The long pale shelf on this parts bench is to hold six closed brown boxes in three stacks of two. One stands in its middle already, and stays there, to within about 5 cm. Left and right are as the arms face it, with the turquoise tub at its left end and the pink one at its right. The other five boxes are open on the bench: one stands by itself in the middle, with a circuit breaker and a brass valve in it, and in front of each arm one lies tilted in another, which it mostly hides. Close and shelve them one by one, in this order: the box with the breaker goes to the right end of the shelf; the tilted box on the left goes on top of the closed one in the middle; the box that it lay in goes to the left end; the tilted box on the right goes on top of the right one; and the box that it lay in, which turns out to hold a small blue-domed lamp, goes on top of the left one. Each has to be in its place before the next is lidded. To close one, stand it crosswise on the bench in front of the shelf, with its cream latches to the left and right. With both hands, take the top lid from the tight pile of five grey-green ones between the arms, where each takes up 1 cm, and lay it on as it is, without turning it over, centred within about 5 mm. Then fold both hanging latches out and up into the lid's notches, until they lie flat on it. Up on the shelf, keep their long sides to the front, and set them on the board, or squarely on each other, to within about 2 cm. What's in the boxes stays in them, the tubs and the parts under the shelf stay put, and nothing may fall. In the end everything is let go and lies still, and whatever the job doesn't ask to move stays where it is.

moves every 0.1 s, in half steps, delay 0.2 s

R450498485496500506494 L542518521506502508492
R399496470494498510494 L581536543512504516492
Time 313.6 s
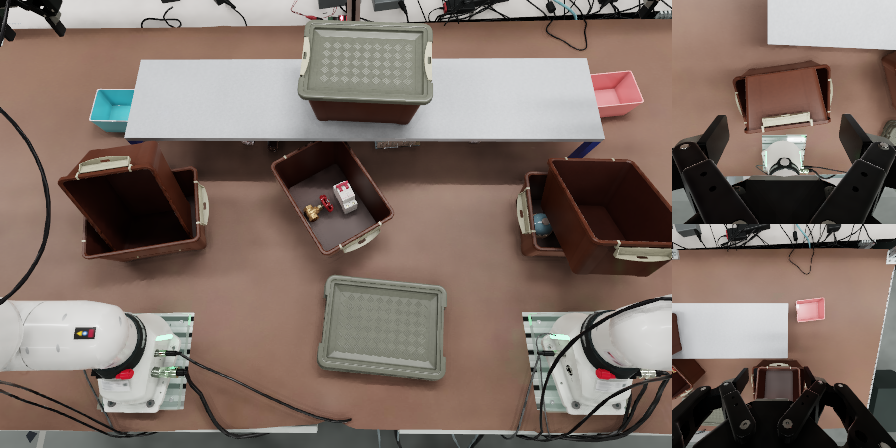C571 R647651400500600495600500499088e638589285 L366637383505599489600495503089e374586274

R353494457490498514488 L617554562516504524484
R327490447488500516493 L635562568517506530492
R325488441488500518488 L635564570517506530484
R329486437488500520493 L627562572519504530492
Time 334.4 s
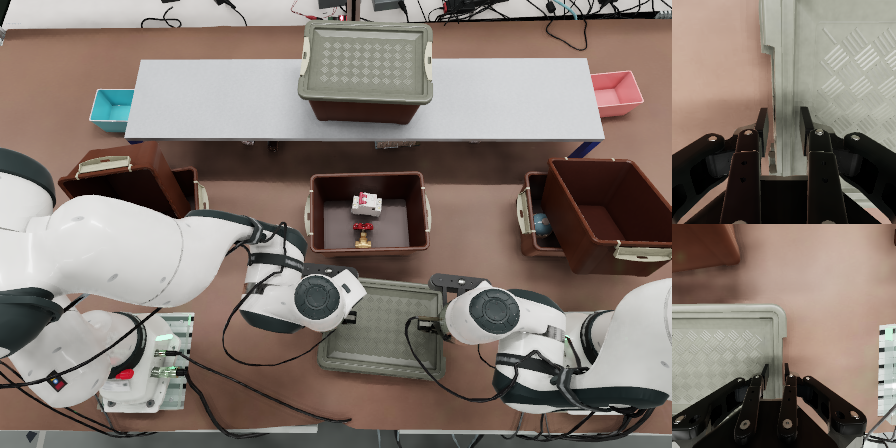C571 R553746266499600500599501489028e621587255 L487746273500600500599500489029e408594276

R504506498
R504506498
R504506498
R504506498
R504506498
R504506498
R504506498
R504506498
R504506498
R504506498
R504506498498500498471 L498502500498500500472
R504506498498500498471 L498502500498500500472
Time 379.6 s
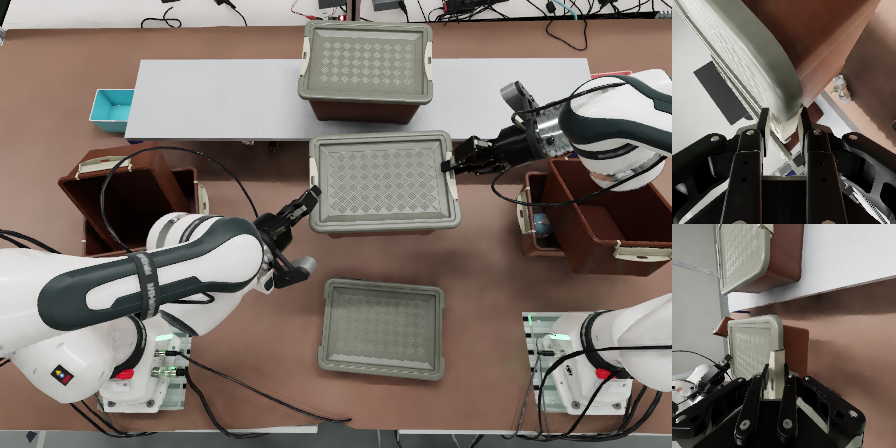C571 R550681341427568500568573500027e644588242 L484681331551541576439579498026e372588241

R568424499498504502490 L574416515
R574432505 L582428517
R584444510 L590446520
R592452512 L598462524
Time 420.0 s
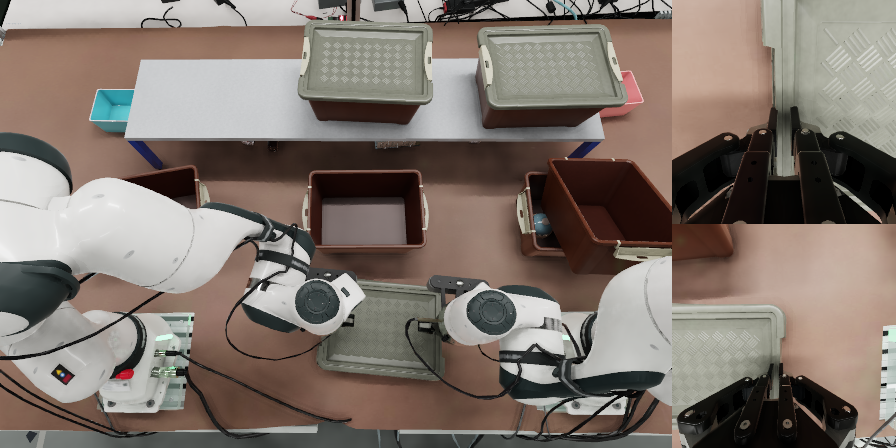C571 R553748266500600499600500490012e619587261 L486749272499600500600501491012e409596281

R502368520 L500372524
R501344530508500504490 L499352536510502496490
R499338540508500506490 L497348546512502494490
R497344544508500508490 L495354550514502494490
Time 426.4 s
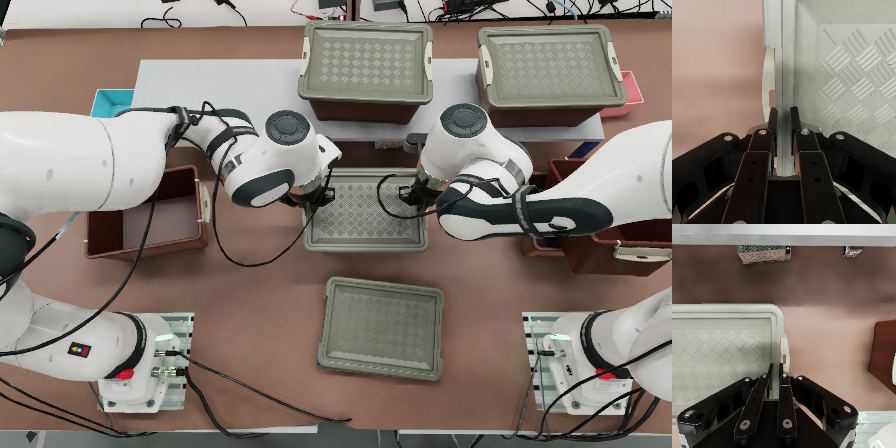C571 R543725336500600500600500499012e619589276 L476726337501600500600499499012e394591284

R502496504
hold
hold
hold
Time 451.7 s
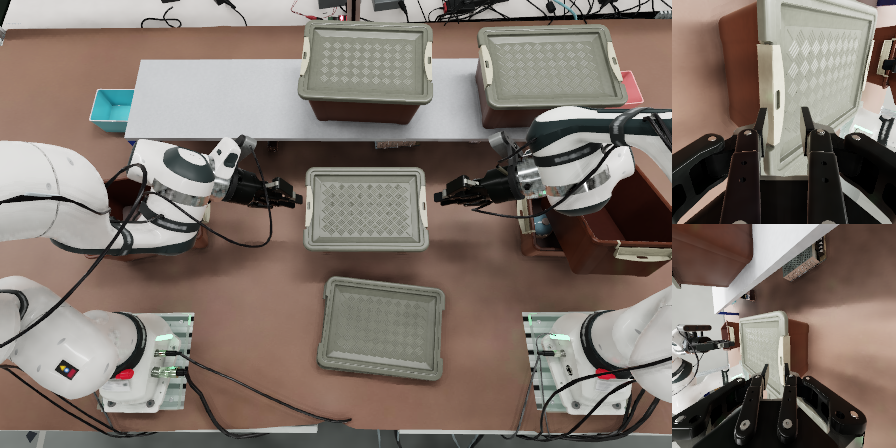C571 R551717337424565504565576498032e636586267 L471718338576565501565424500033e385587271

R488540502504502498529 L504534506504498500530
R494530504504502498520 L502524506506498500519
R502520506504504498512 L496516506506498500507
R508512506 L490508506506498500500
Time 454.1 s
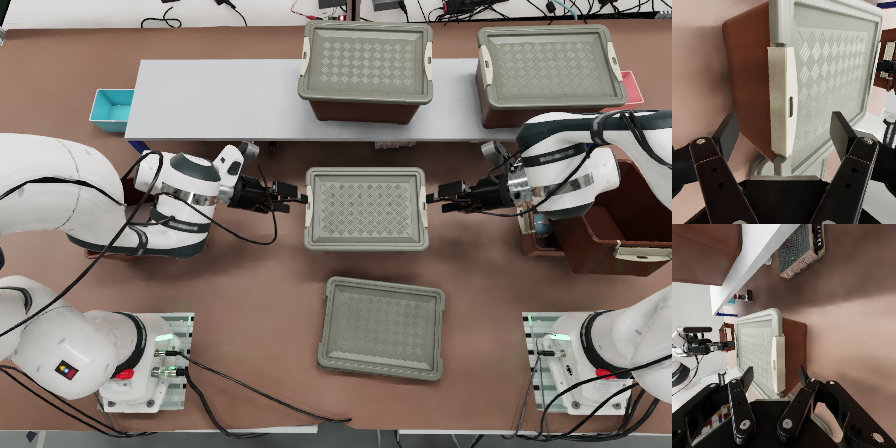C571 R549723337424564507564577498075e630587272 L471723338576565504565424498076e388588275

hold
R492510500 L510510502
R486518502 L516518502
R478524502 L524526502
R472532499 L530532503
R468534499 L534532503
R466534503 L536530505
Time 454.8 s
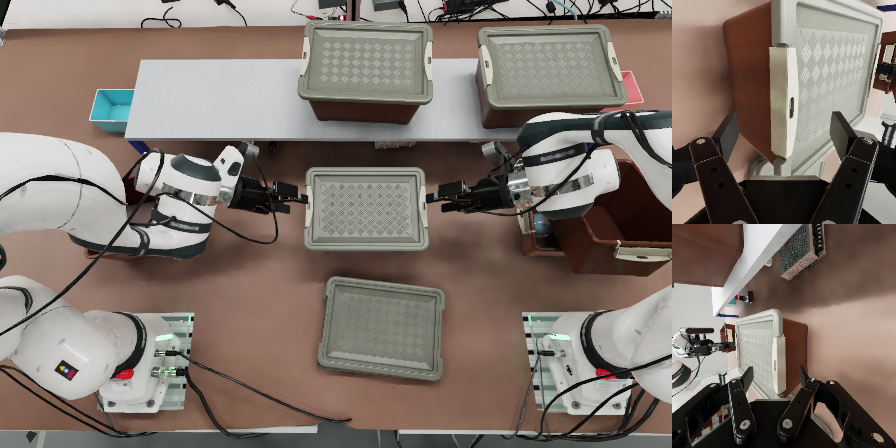C571 R549723337423564508564577498075e630587272 L472724338577564505564423500076e389588275

R464532507 L534526505
R462530509 L534524505
R468526507500498498488 L526520504502502502488
R472524505500498498488 L520518504502502502488
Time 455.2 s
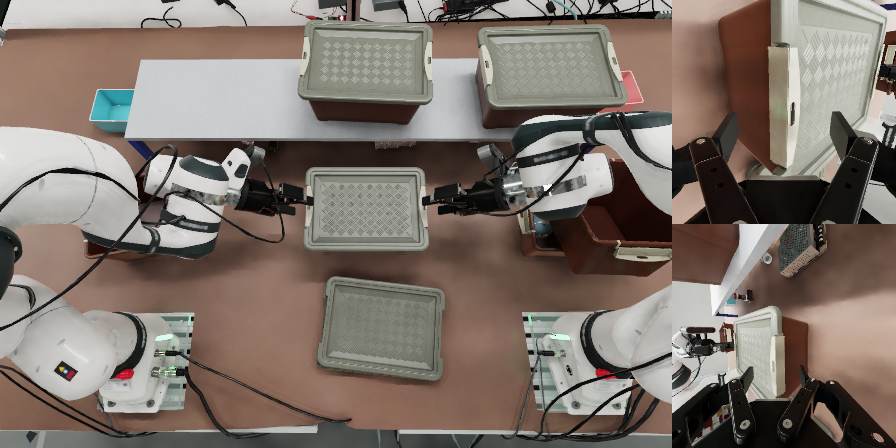C571 R547725336423564508564577498075e628587274 L475726338577564504564423501076e391589278

R476522504498498498488 L516516504502502502489
R478518502 L512514504
R480518502 L512512504
R480518502 L512512504
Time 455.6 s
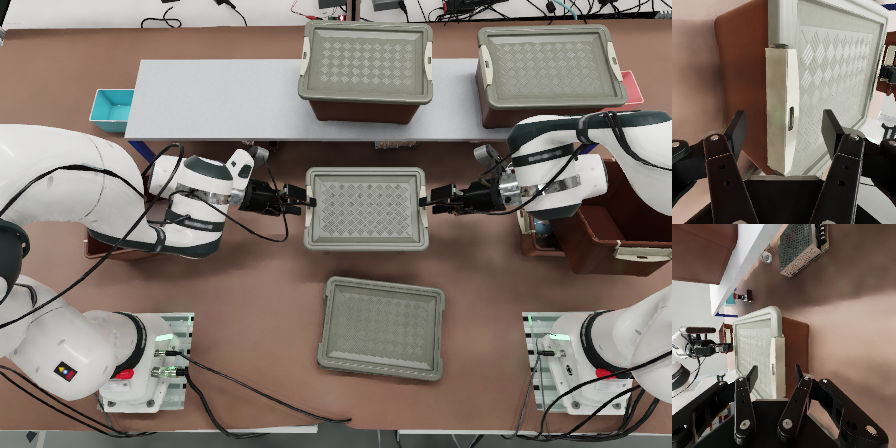C571 R545726337423564508564577498063e626588275 L476727338577564504564423501064e392590280

R482516502 L510512504
R488514502 L508510504
R494510504 L504506502
R498504502
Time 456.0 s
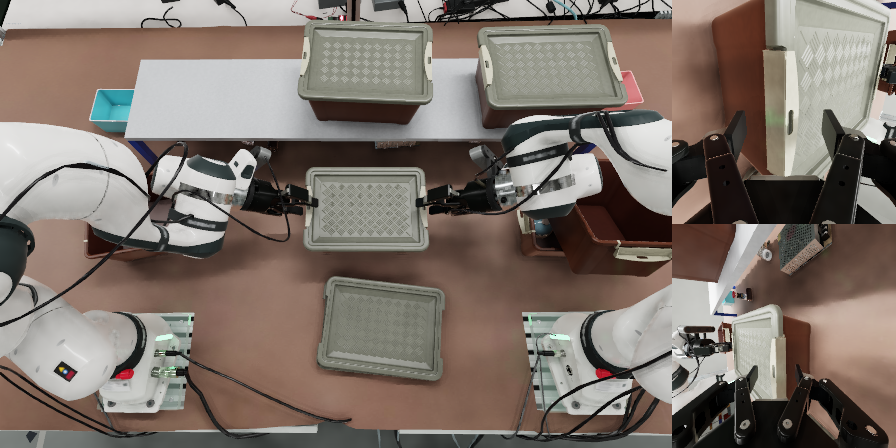C571 R543728337423564507564577499063e624588277 L478728338577564504564423500064e393590281

hold
R502494500502500502486 L498496500502500500486
R502492498502500502486 L498496500502500500486
R504492498502500500486 L498496498500500500486
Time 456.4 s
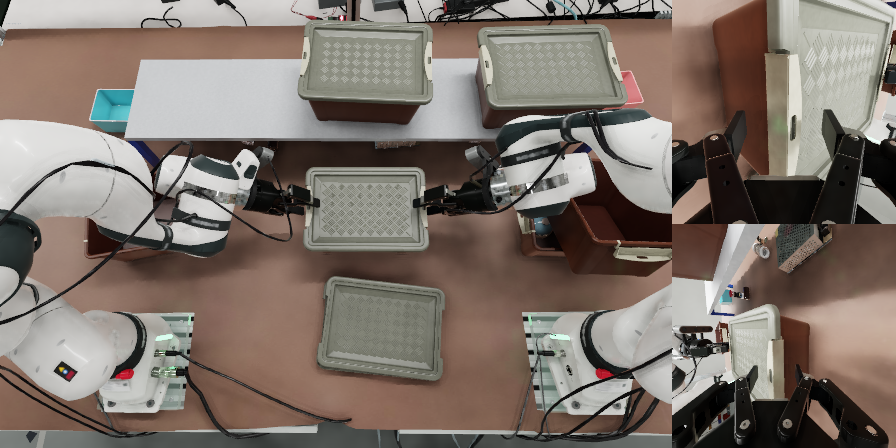C571 R542729337424565506565576498063e622589279 L478729339576564504564424499064e394591282

R504492498 L498496498
R504492498 L498496498
R504492498 L498496498
R504494498 L498496498
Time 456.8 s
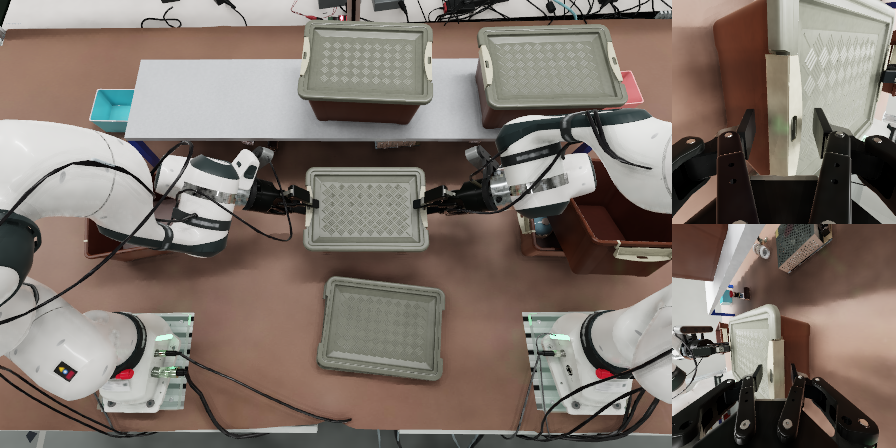C571 R542729337424564506564576498049e622589278 L478729339576564504565424499050e394591282

R504494498 L498496498
R506498496 L498496498
R506500496 L498496498
R504502494 L498496498
R502502496500500500460 L498496498500500500460
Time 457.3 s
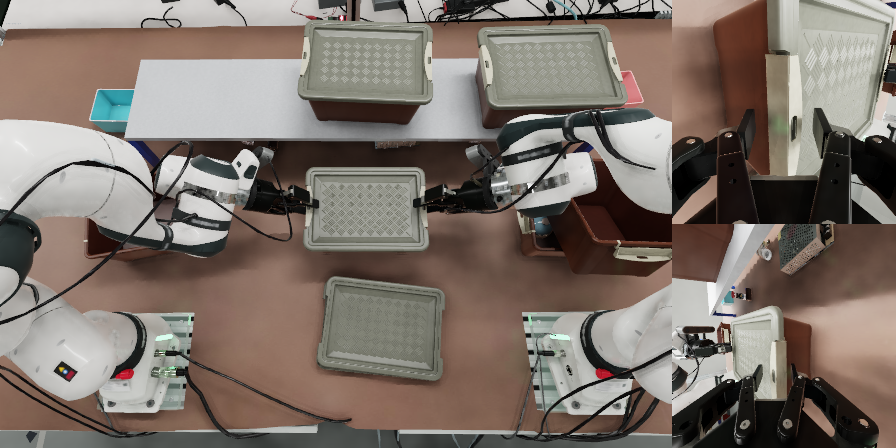C571 R542728338424564507564577499049e623589278 L478729339576564504565424499050e394591282

R502502498500500500460 L498496498500500500460
R500500500500500500460 L498496498500500500460
R498500500500500500467 L498498496500500500467
R498500500500500500473 L498498496500500500473
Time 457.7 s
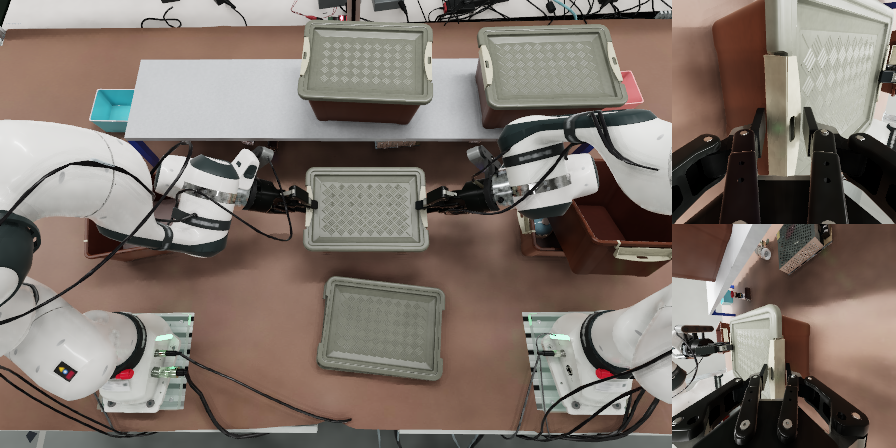C571 R543728337424564507565576499030e623588278 L478729339576564504564424499031e394591282

R498500500500500500473 L498498496500500500473
R498500500500500500473 L498498496500500500473
R498500502
hold
hold
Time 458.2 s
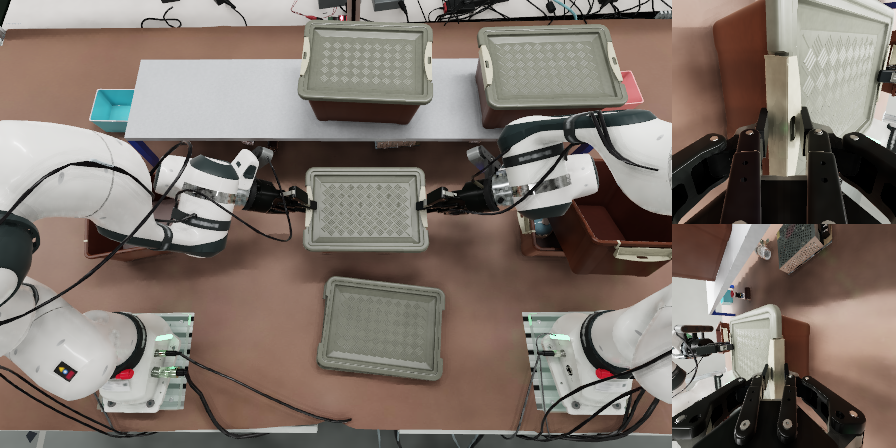C571 R543729337424564507565576499027e623588278 L478729339576564504565424499027e394590281

hold
R500492504 L502492500
R498486504500500496490 L504486500500500504490
R498474504 L504474500
R496464502498500494490 L506464500500502506490
R496456500498500494490 L504460500
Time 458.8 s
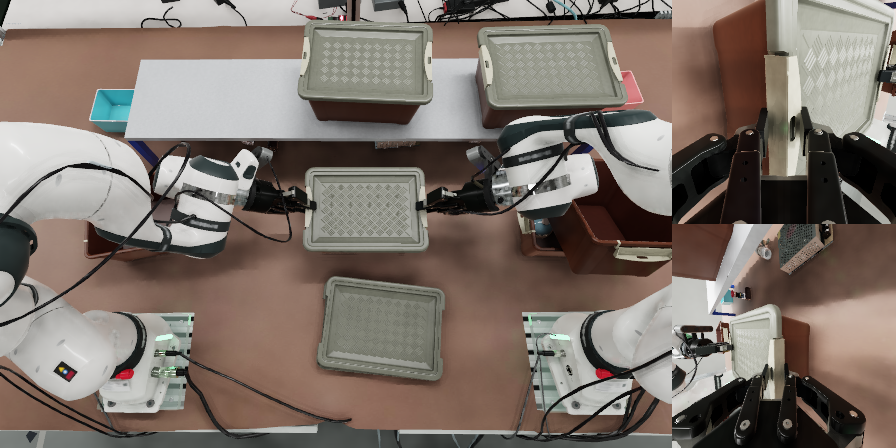C571 R543728337424565507565576499027e624588277 L478728338576565504565424499027e393590280

R494454496 L504460498
R494464494 L504474496
R494476490 L504486494
R496486490494496500490 L506498494
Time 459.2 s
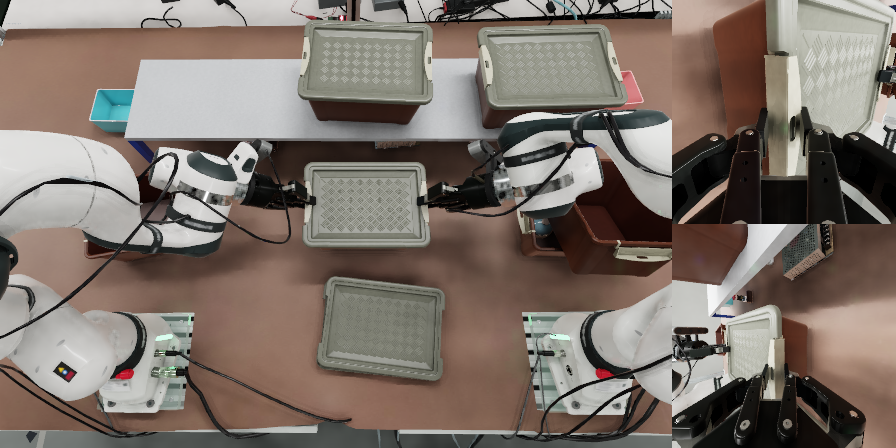C571 R543723338426566509567575499027e627587274 L478722339575566505566425500027e391589276

R496492492494496500490 L506504494
R496494492494496500490 L506504496
R496494494 L506504498
R496494494 L506504498
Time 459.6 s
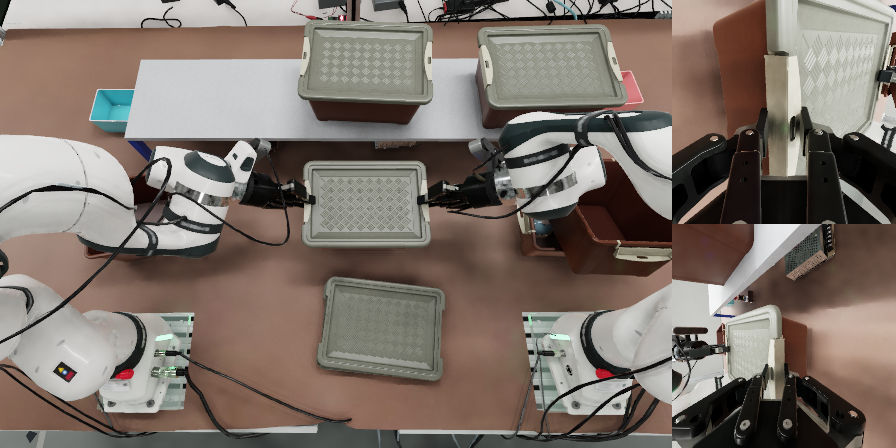C571 R543722338426567508567574499027e628587272 L478721339575566505566425500027e390588274

R496494498 L506504500
R496494498 L506504500
R496494500 L506502502
R496494500 L506502502
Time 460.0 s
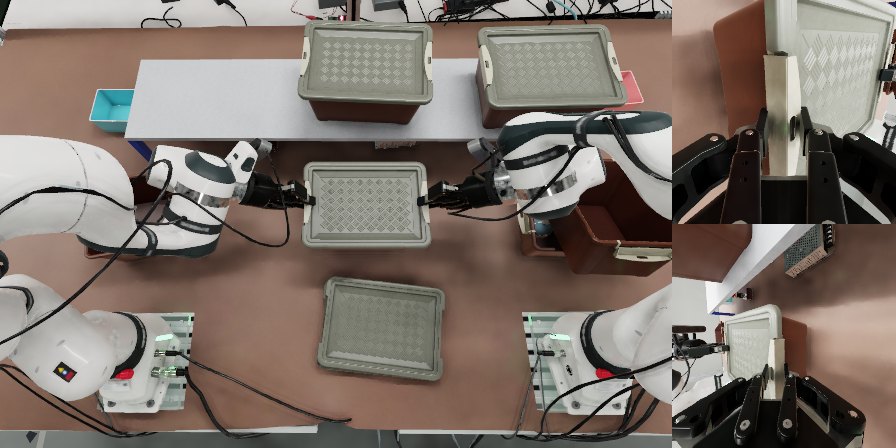C571 R543722337427568506568574499027e628587272 L478721338574567504567426499027e390588274

R496494502 L506502502
R496494502 L506502502
R496494502 L506502502
R496494502 L506502502
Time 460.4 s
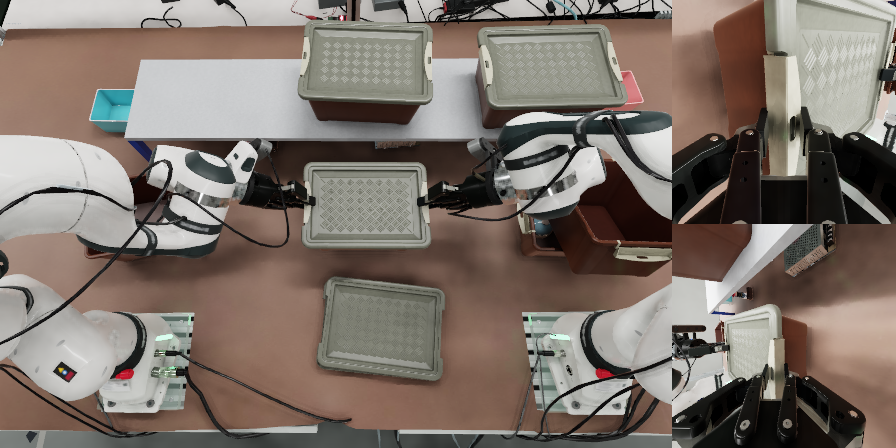C571 R543722337426567506567574499027e628587272 L478721338574567504567426499027e390588274

R496496502 L506502502
R496496502 L506504502
R496496502 L504504502
R496496502 L504504500
R494496500 L504504500
R494496500 L504502500
R494496500 L504500500
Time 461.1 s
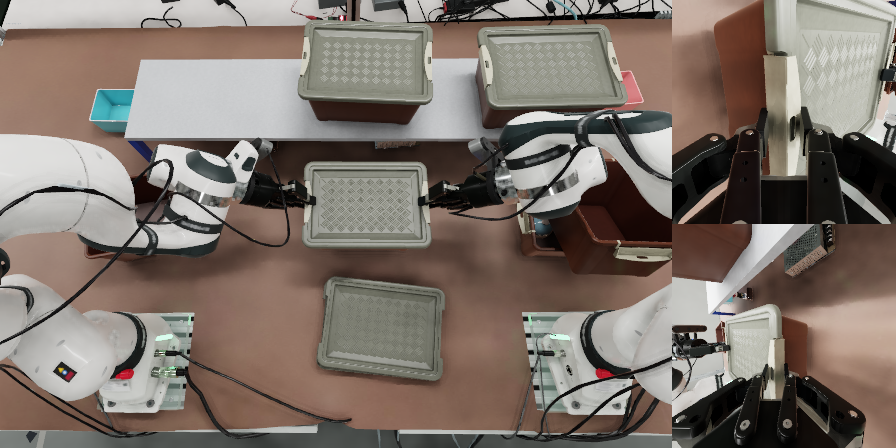C571 R543722337426567506567574498027e629587272 L478721338574567504567426499027e390588275

R494496500 L504498500
R494498500 L504496500
R496498500 L504496498
R496500500 L506494498
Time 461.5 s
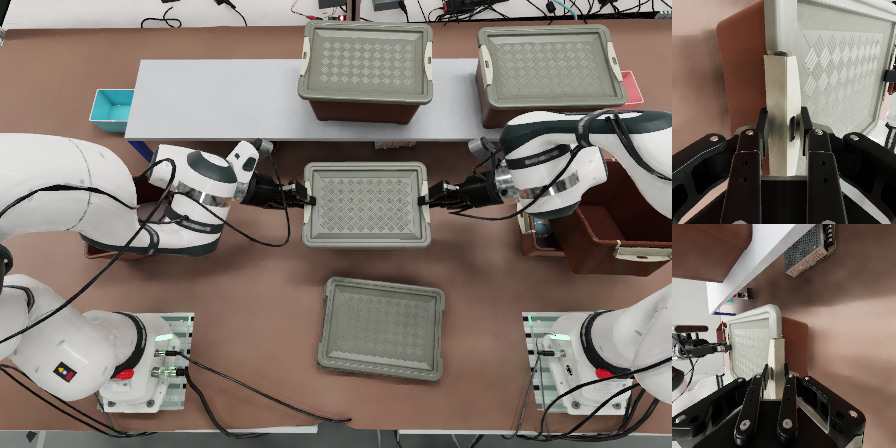C571 R543721337426567506567574498027e629587272 L478722339574567504567426499027e390588275

R496500500 L506494498
R496464500 L504460500
R496430500502502500490 L504426500
R494400498 L504392502
R492378496 L502368500502500496490
R490368490 L498358494
R486366486502502504490 L496358488500500494490
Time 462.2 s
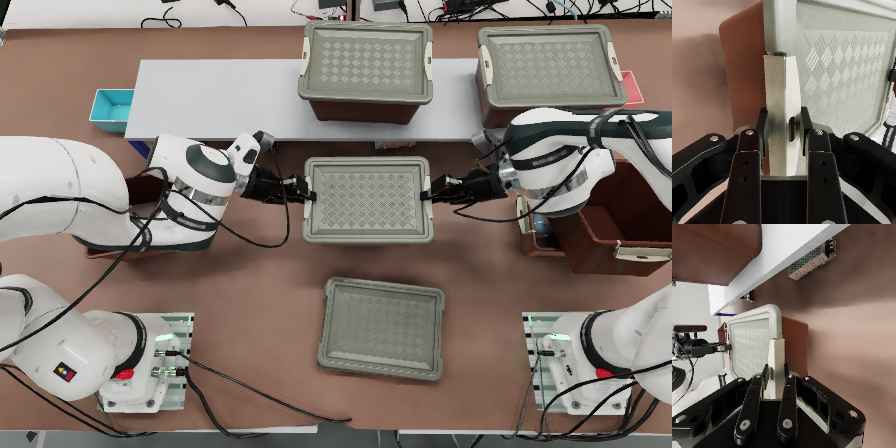C571 R544712339427568506568573498027e636586266 L479713341573569502569427498027e387587270

R484370482 L492362484
R482374482502502504490 L492366482498502494490
R482378484 L490368484498502494490
R482380486500502502490 L490370484496502494490
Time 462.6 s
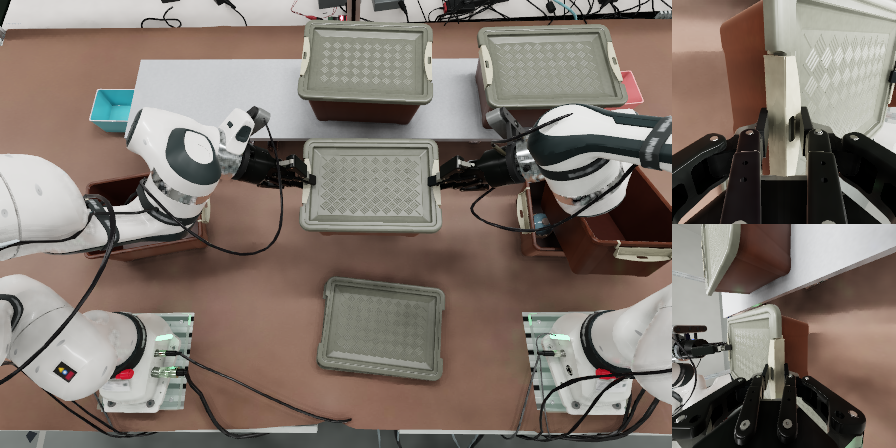C571 R544695339427568508568574497027e647586255 L479697342573569503569427497027e379585260

R482382488 L492372486496502494490
R484382492 L492372490496500494490
R484382498 L492372494498500496490
R482384500502502500490 L492372496
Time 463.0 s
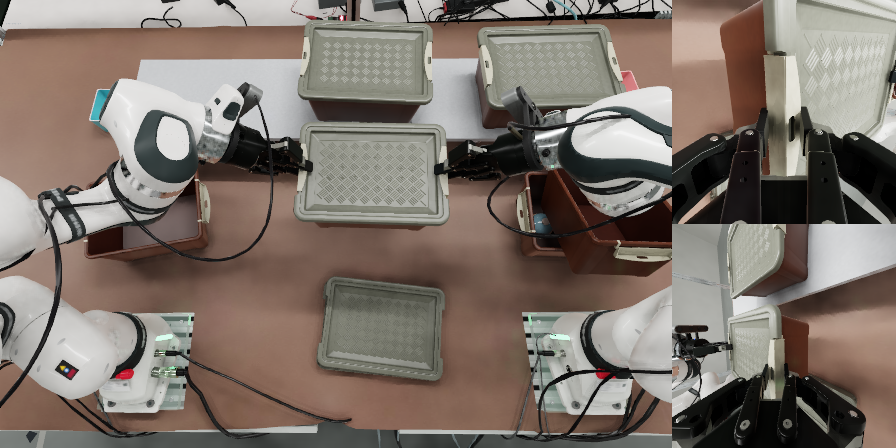C571 R544678337426567508567574496027e655590243 L479680341573568502568427496027e373586250

R482388506e491510458 L490374500498500496490
R480390508 L488380504
R482404524 L490394516
R481418538 L487406530
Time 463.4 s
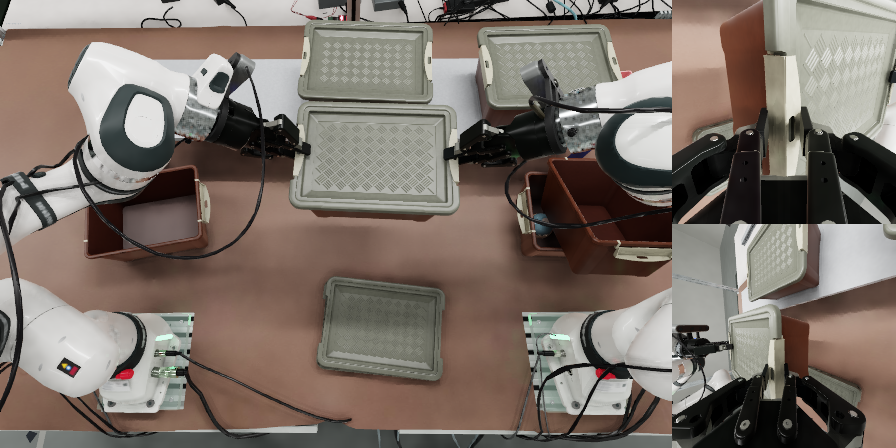C571 R544660336426567509567574495027e659593234 L480662341573568501568427494027e369587243

R479438556 L487424548
R479452570500500498490 L487438560
R480474592 L487458582494498498490
R480490612 L488476600494498498490
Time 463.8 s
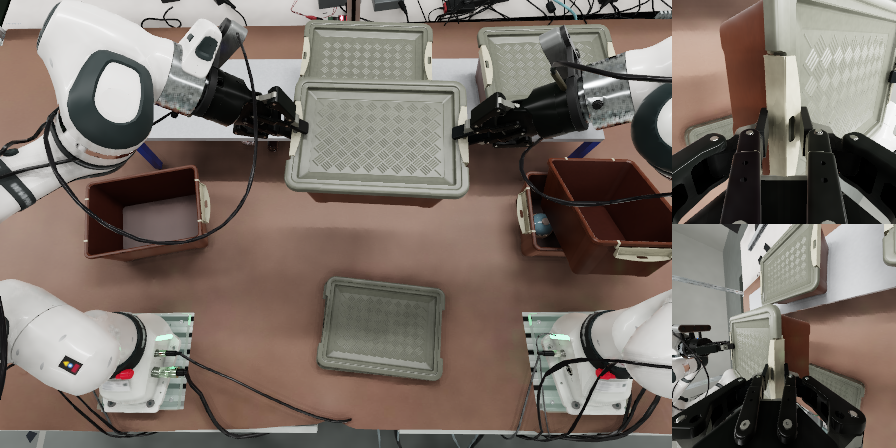C571 R544646338426566511566575496027e657594231 L480649344574567501567426493027e369587242

R482506626 L488490614494498500490
R482516636 L488498622
R480520616 L486502598
R480520616 L486502598
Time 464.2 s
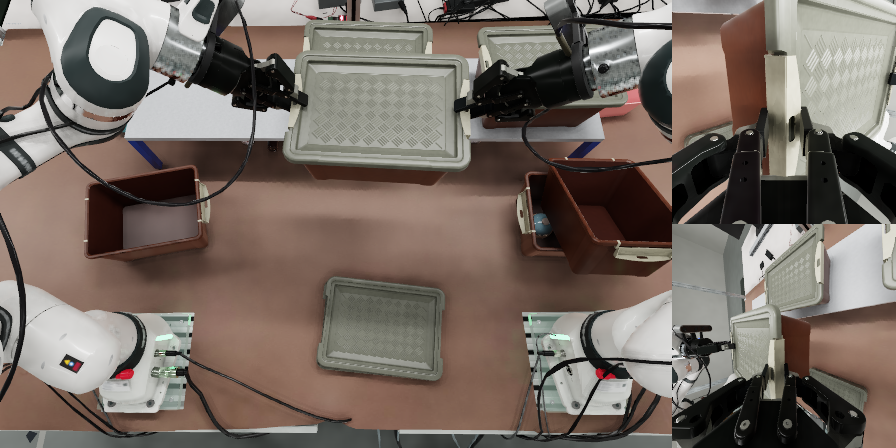C571 R545642348426566511566575494027e654591237 L480644354574567500567426494027e373586250

R480518616 L486500598
R478514598 L485498580
R478514606 L486498588
R478516612 L484498594
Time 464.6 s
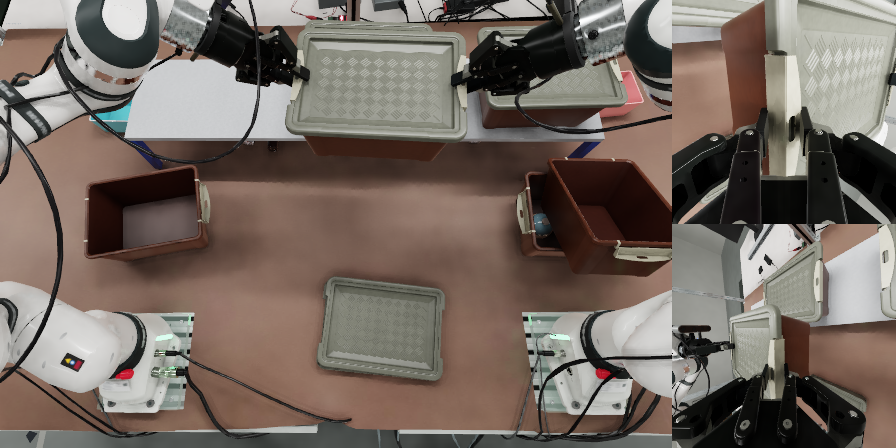C571 R545642361426566510566575493027e648587247 L481645367574567500567426494027e378585261

R478516600 L485498580
R478518608 L484500590
R478520616 L484502596
R478520600 L483502582
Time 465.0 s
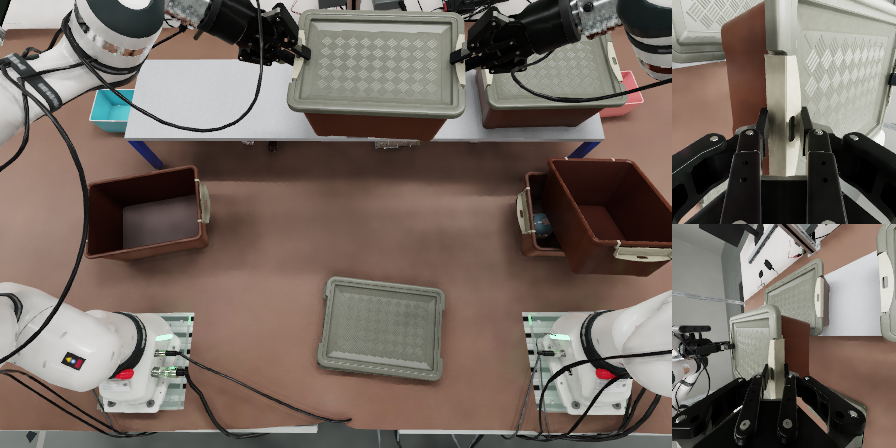C571 R545642371426567510566575493027e643586256 L481645378574567500567426494027e381586270

R476522608 L482502590
R476524616 L482502596
R476522600 L481500582
R474526604 L480504584
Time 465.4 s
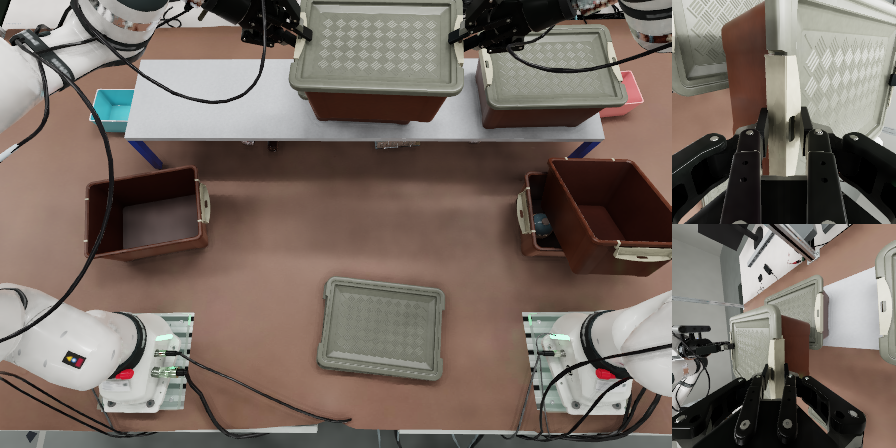C571 R546642382427567510567574493027e639586264 L481645389574567500567426494027e384588279

R474530600 L481506580
R474528586504496502490 L479506566
R473528582504496502490 L479504562
R473526576504496504490 L479504556
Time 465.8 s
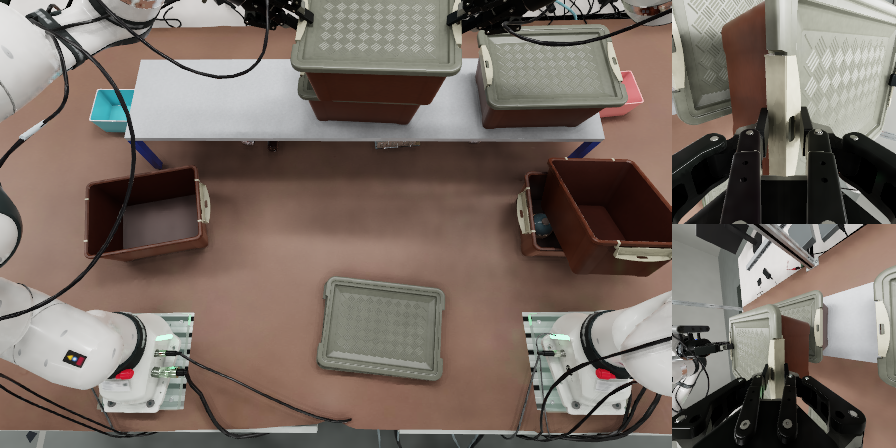C571 R546642392427568510568573492027e634586272 L482646399574567500567426494027e387591288

R473526572504496504490 L477502550
R471524559504496504490 L477500540
R471528555504496506490 L477504534
R471530551504496506490 L475504530
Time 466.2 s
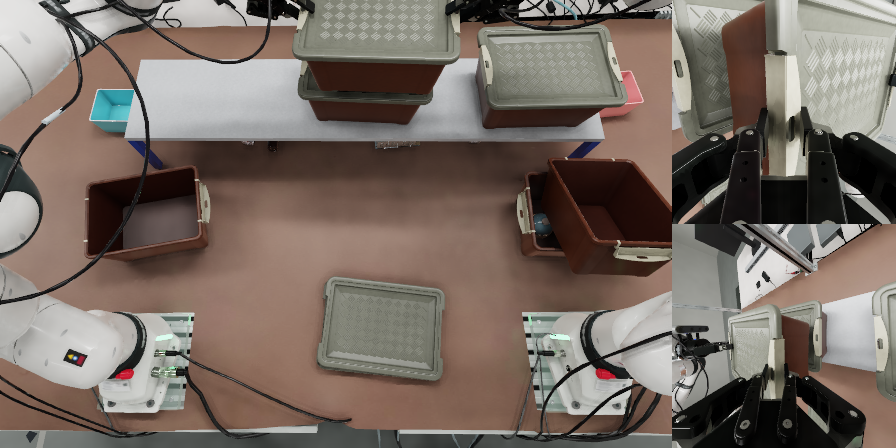C571 R546643399428569510568573492027e631587278 L482647406574567500567426494027e389594293

R471532549504496506490 L477506528
R471532547504496504490 L478508526
R471532547504496504490 L478508526
R471534547504496506490 L475508528
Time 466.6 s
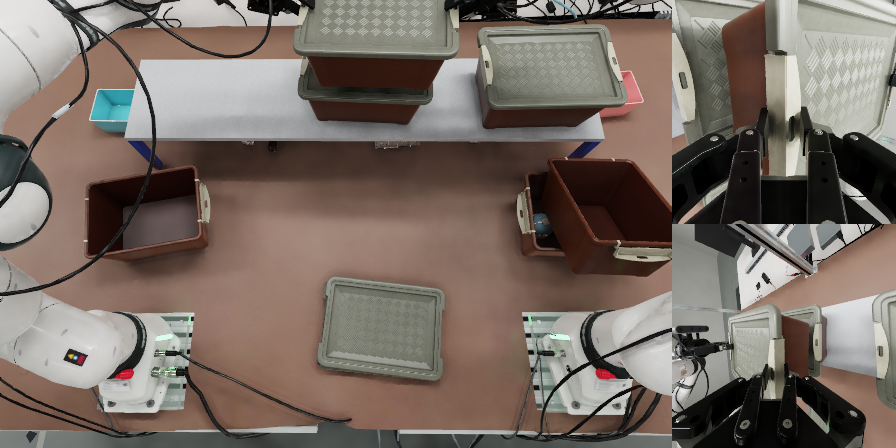C571 R546644402428569511568573492027e630588280 L482648409574567500567426494027e390595296

R471530543504496506490 L476506524
R471528539504496506490 L476504518
R471526535504496504490 L476502514
R471524533504494506490 L476500512
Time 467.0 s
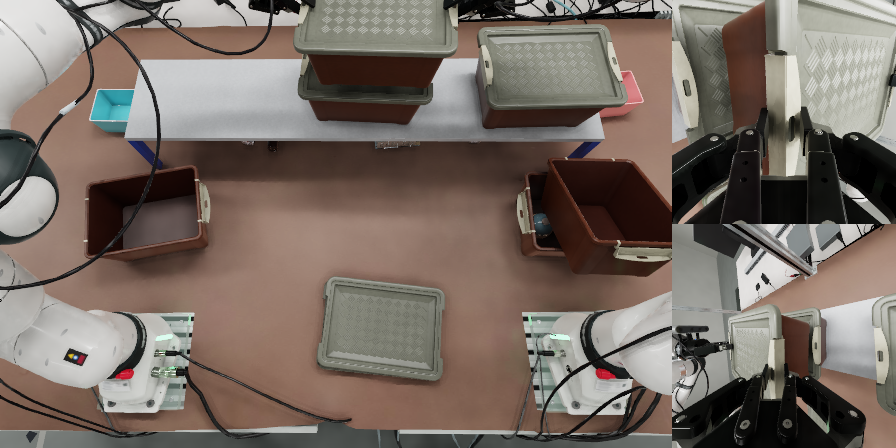C571 R546645404428569510568573492027e629589282 L482649411574567500567426494027e390596298

R471524531504496506490 L476498510
R473524530504496504490 L478498508
R478524522 L484500504
R486520514 L492498498
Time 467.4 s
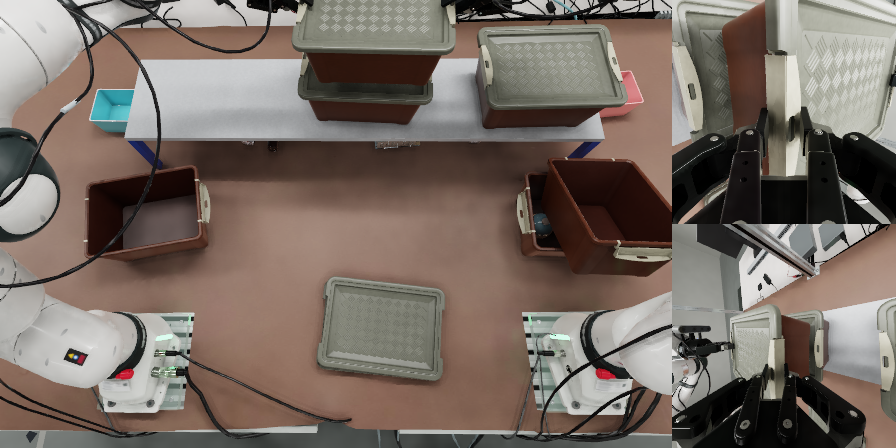C571 R545646406427567510567574493027e628589284 L481649412574567500567426495027e390597299

R494512508 L500494496
R498504502 L506492494
L508490492
L508492492
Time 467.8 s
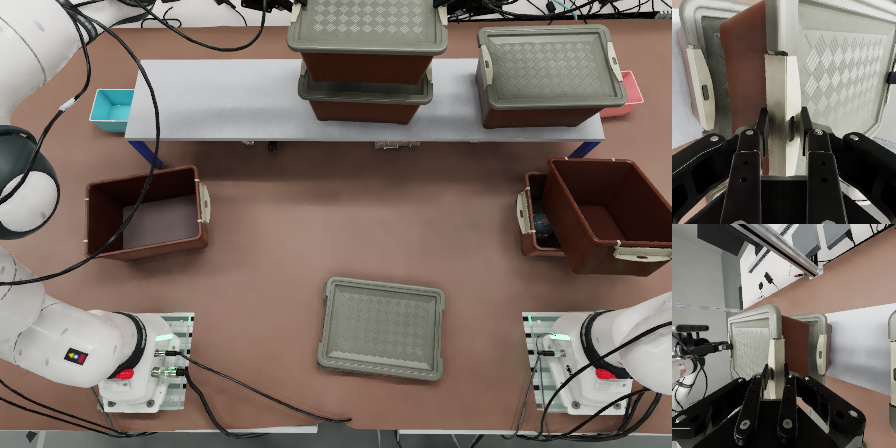C571 R543649408426567509567574495027e626591287 L478650413573568500568427495027e390597299

L508494492
L508496492
L508496492
L508496494
L508496494
R502506498 L508502494
R502512498 L508508494
R502520498 L508516494
R502526498 L508522494
R502530498 L508524494
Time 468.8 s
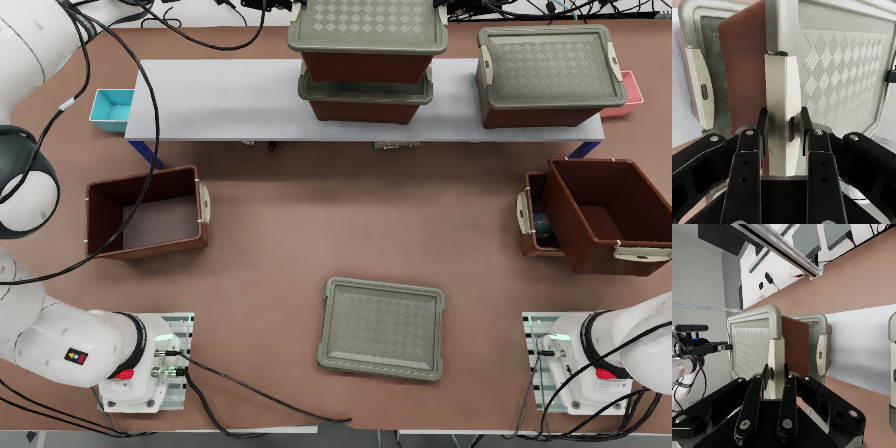C571 R543649408426567510567574496027e626591287 L478650413573568500568427495027e390597299

R502532496 L508526492
R502530496 L508526492
R500530496 L508524492
R502524496 L508518492
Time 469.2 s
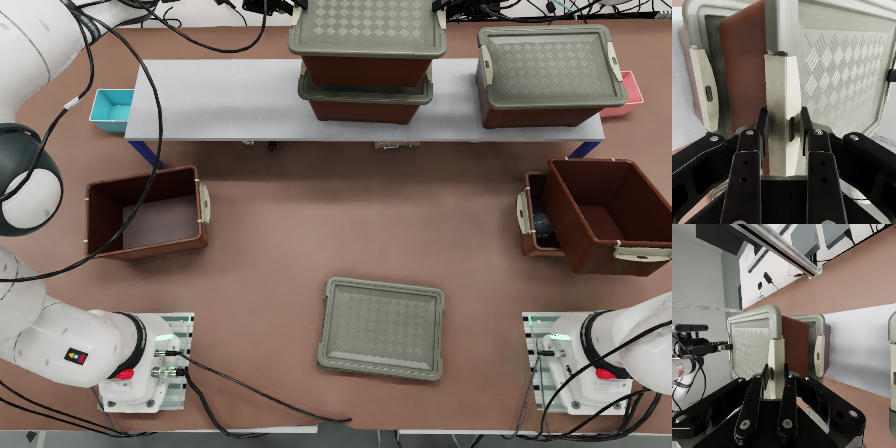C571 R543652408426567510567574495027e626591288 L478653413573568499568427495027e390598300

R502516496 L508512492
R502510496500502500529 L510506494502498494529
R502510496500502500529 L510506494502498494529
R502510496500502500529 L510506492502498494529
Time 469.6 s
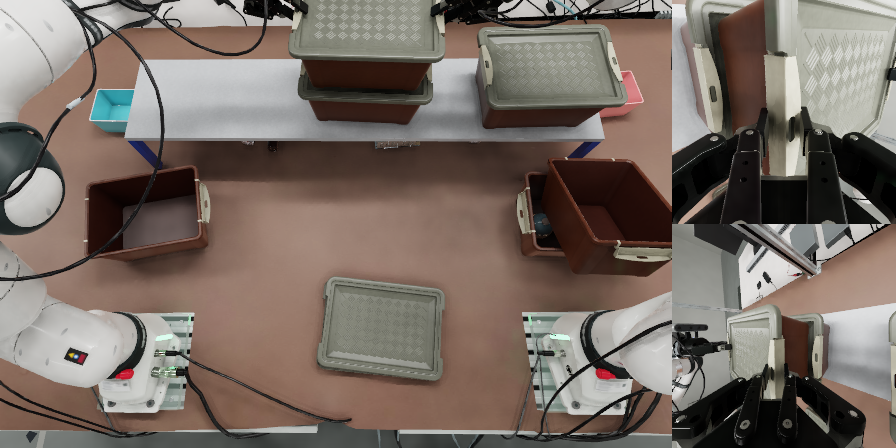C571 R543654408426567510567574496027e625591288 L478655413573568498568427495027e390598301

R506512494500502498521 L502508496502496496521
R514514496498502498508 L488512504502494500509
R518516496 L480508506502494500500
R518512494 L482502504
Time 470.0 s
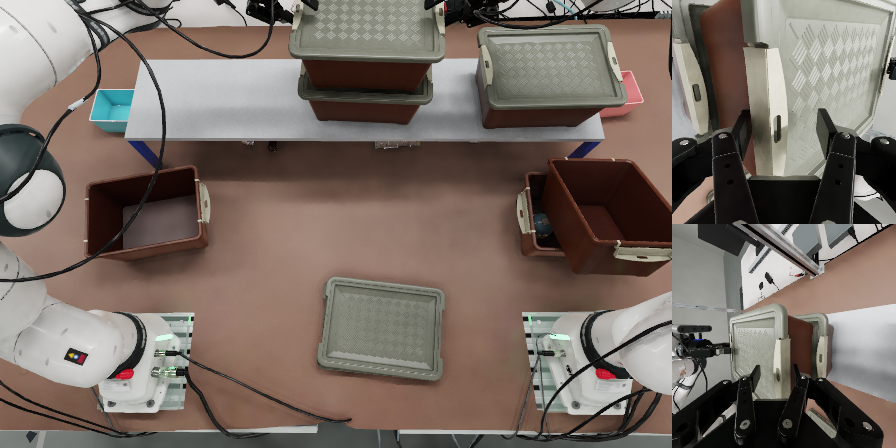C571 R541653408426566510566575496056e625591288 L482655412575567498566425495056e391598300

R514508496 L484496500
R510500496 L488494498
R506496496 L492494498
R504496494
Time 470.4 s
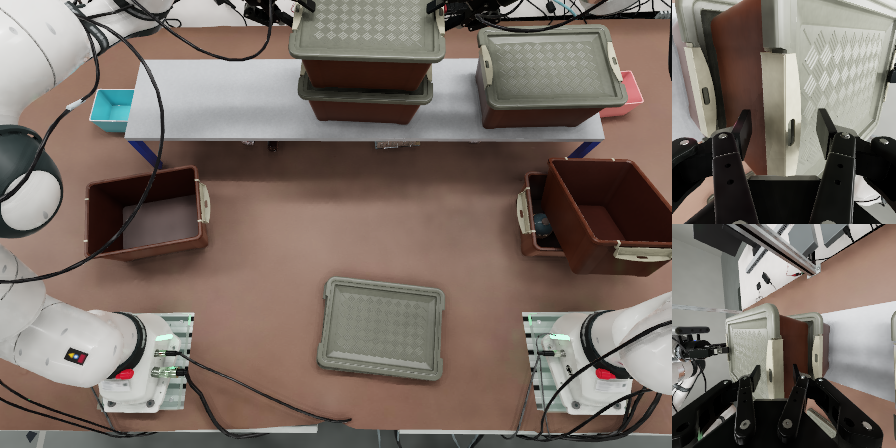C571 R542656408426567510566575494055e625591288 L480656412575567500566425496056e390597300

R502496494
R502496494 L502504502
R502498494 L502504502
R512490494 L492492502
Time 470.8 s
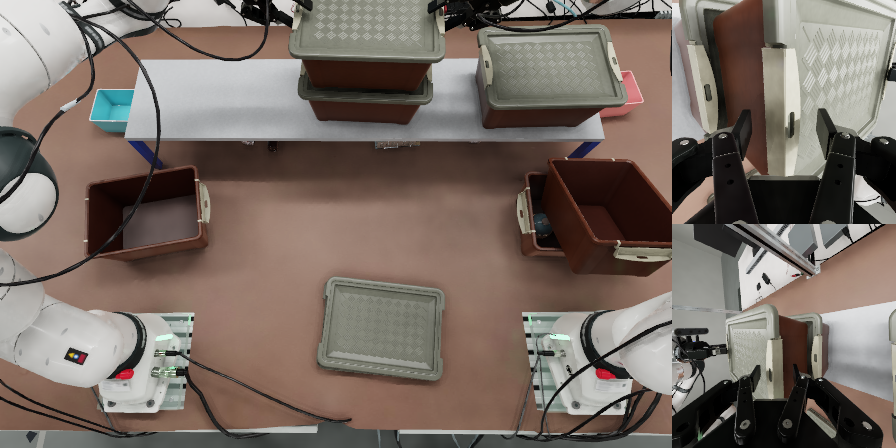C571 R543655408426567511566575494055e626591288 L479655412575567500567425496056e390597299

R522484494 L482482504
R540468493 L464466503
R554456489 L448450499
R572442487 L432432497
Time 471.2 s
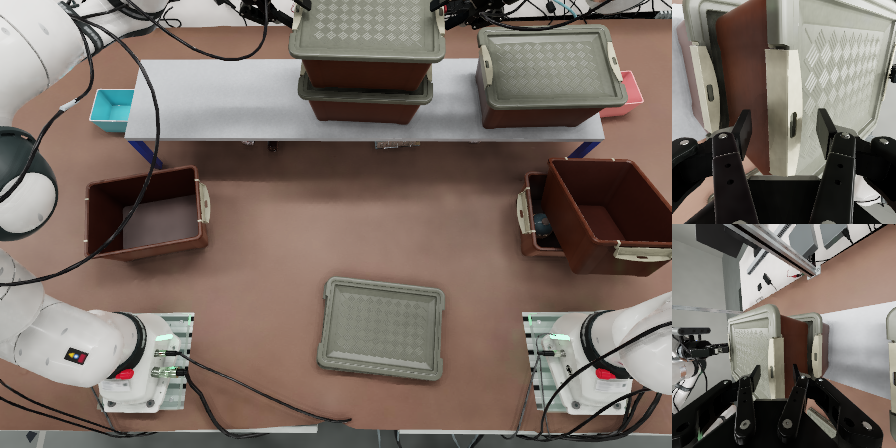C571 R544653408426566511566575494055e627590286 L477654413575567501567425496056e389596298

R582432485 L420422497
R578488501493494470500 L408476472504496496500
R572548519487492442500 L399536450508486490500
R557594541481492422491 L393590422510480484493
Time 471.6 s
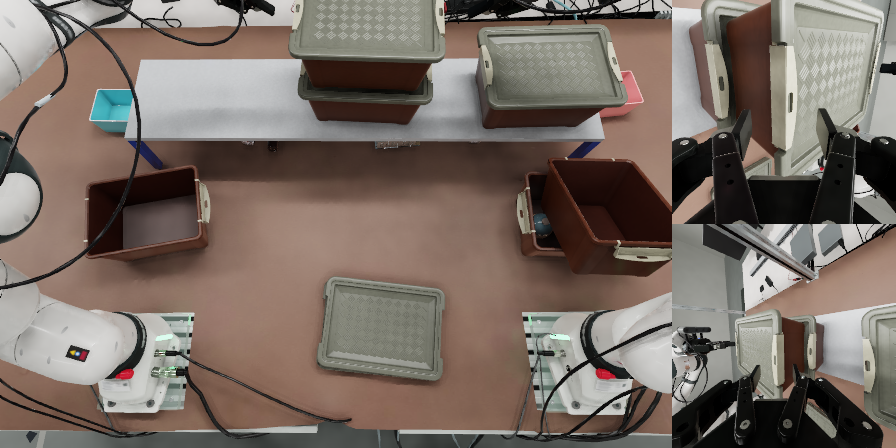C571 R554645406426567510567575496055e630589284 L468646413576566501566425496056e386594295

R543616563480492412491 L388620402510476482493
R539616571484492410487 L384624390510474482490
R539608569488494410495 L382618388512472482500
R547578547500494414493 L380602390510476488492
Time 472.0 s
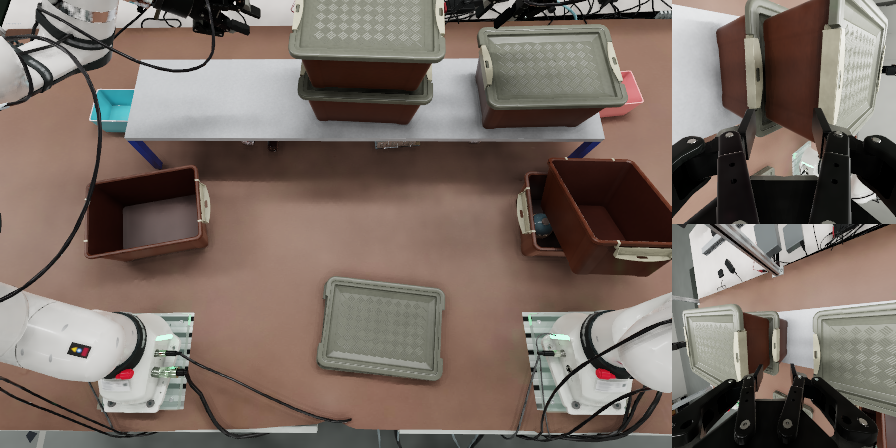C571 R568658407460592499592540497046e626592290 L450660405581557514557418498049e380589282

R556546523509496418500 L378590394506478496500
R566506489523496422500 L374570400500484504495
R575474459531494429500 L370554408498488512500
R583444426543492435500 L366540412494494520500
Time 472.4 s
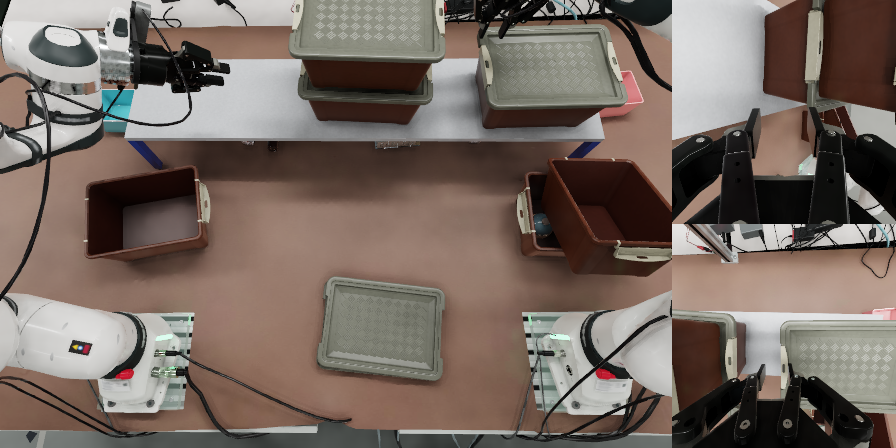C571 R576669411498600499600502502040e619597298 L434676391581553524554416501041e375586269

R590426398551490441500 L358536409489498530500
R594418378557486445500 L352526409483502538500
R594418366559482449500 L350516409477502542500
R562448399545486469500 L350510409473504544500
